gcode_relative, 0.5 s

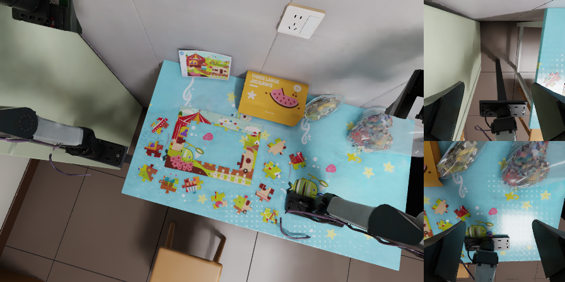R 272 -447 301, 45 -1 -89, -1 -100 0, 86. L 281 442 303, 48 -2 -88, 0 -100 2, 87. Camera -10 -35 832, 18 5 -98, 26 -97 0

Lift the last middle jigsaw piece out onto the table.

M2
